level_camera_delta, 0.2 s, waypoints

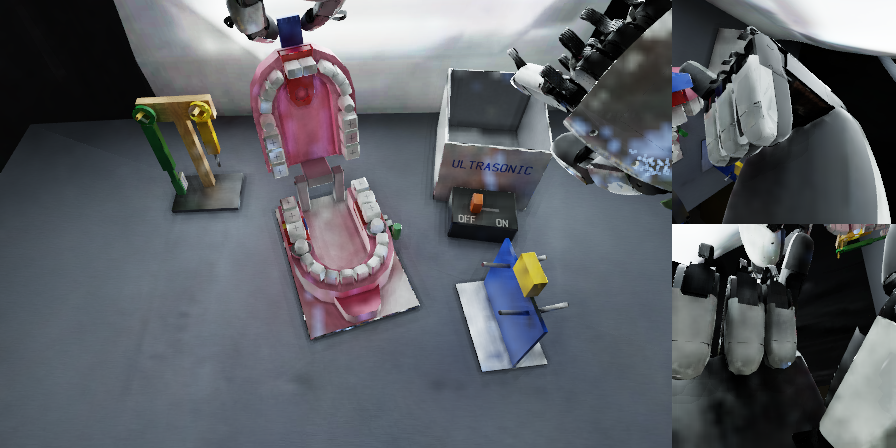R 169 241 286, -49 70 52, 61 70 -37, 51, tips 37 110 71, 40 35 79, 25 72 4, 39 72 -9, 54 69 -26. L -66 252 461, 0 100 1, 96 0 28, 25, tips 31 -94 68, 31 -45 69, 17 -69 6, 32 -69 -7, 46 -70 -20. Camera 485, -4 81 59, 100 5 0

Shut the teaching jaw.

R529498492502500497508 L500500500500501500475t500499500i500500500
